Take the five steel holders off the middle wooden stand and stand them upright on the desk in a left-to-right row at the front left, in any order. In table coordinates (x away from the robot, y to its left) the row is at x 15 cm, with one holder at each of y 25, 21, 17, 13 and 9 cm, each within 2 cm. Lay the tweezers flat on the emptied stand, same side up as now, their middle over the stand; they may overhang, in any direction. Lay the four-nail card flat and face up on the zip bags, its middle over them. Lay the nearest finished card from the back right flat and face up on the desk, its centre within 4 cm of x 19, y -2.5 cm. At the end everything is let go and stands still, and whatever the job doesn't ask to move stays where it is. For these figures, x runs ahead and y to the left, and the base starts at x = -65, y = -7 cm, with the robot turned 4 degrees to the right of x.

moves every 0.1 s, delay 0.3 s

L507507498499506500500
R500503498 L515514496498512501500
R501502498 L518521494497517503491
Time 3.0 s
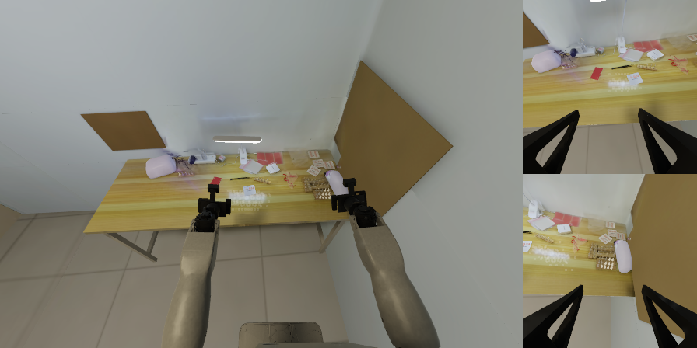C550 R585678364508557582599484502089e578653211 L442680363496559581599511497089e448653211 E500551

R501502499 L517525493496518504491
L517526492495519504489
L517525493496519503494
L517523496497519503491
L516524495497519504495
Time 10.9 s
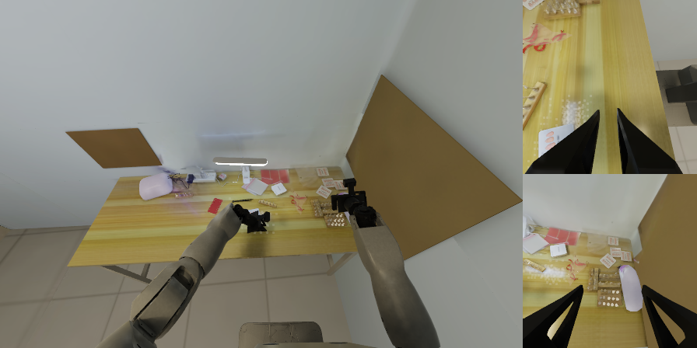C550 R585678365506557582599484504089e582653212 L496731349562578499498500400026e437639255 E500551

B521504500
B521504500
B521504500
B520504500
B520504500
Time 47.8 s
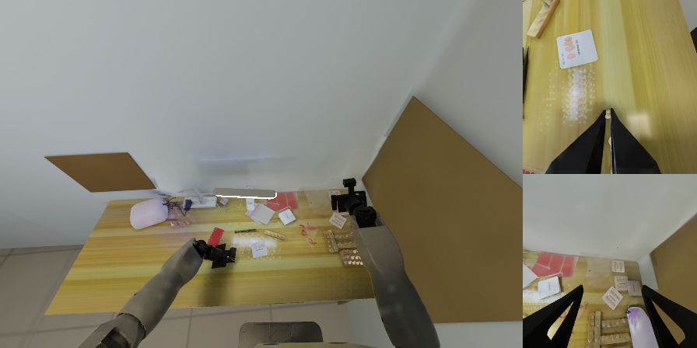C550 R585677364507557582599484503089e581653211 L457741311558581497495500400015e407637223 E500551

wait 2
L500490500
L500480500
L514480506
L521486515
L522493513
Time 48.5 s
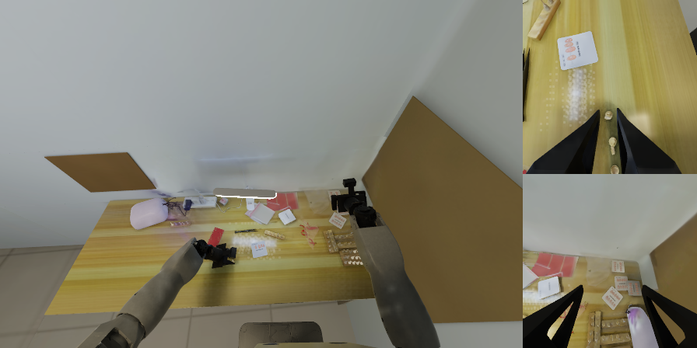C550 R585677364507557582599484503089e581653211 L458739312558581497494501400025e407638223 E500551

L531495515
L533497517
L531498517
L532497518
L532499518
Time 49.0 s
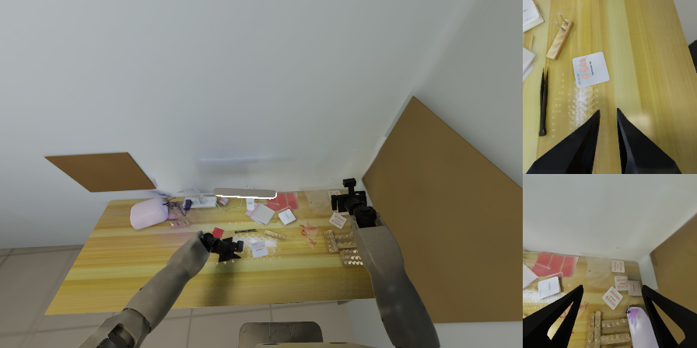C550 R585677364507557582599484503089e581653211 L467734317558581498495501400025e410638226 E500551

L529499517
L532498517
L533498518
L530499517
L532498518
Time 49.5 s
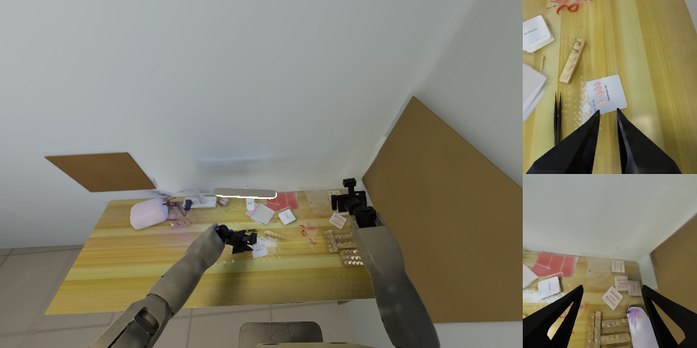C550 R585677364507557582599484503089e581653211 L481733326558581498495501400025e420641234 E500551

L533498519
L530499517
L530497516
L525498514500500501500
L520499512
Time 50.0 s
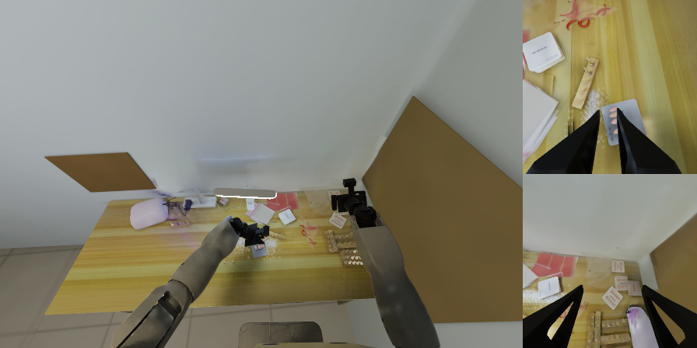C550 R585677364507557582599484503089e581653211 L495734334558581497495501400025e431643242 E500551

L518499510
L513499507
L510500505
L508500504
L507501504
